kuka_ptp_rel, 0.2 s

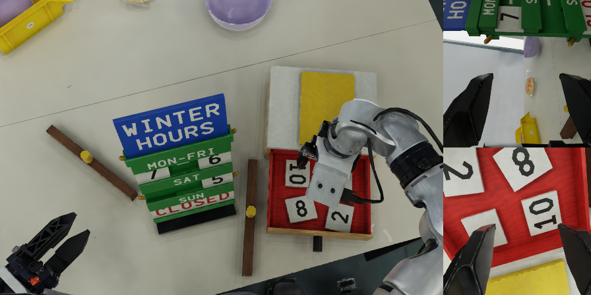R joints -77 -74 71 18 8 -45 80, 269 -204 88, -10 16 -98, 56 82 8, 54. L joints 13 74 18 -3 2 -57 -15, 249 176 196, 56 -82 -13, -22 0 -98, 58. Camera 77 9 939, 30 -8 -95, -24 -97 0

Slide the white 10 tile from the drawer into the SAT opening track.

R: PTP_REL {A1 -0.67, A2 1.12, A3 0.04, A4 -1.39, A5 -2.77, A6 0.19, A7 -0.20}
R: GRIP(54.8)
